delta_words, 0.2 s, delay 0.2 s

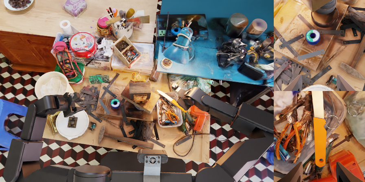R 249 1094 352, -12 98 14, 68 -2 74, 41. L -264 1015 311, 66 71 22, 32 -1 -95, 42. Camera 1267, 0 93 35, 100 -1 0

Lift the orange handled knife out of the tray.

R left 5 down 49 away 7 tipright 1 open 1 L right 0 close 1
